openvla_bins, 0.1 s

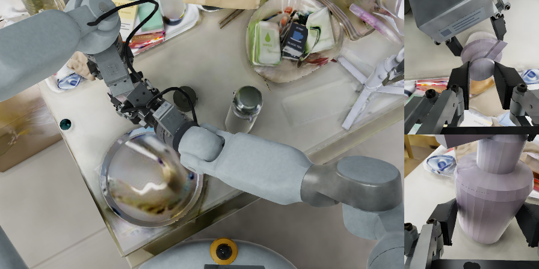R -195 -113 1236, -66 -48 57, 67 -73 16, 58. L -184 -128 1154, -1 20 98, -92 39 -9, 27. Camera 1243, 0 -20 -98

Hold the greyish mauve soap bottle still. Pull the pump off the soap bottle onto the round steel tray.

128 128 128 128 128 128 74 128 128 126 128 128 128 0
